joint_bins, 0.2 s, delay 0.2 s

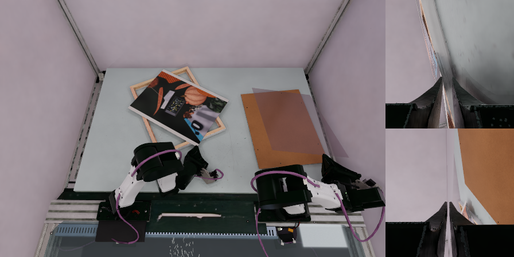R joints -90 54 17 -8 -69 53, 171 -464 150, 93 -24 -26, -22 16 -96, 2. L joints -65 125 24 80 -31 82, 265 20 23, 80 -51 -30, -23 19 -95, 11. Camera -167 14 959, 50 3 -87, 1 -100 -2

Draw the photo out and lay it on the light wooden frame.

131 158 122 153 135 115 0 125 123 123 127 124 125 37
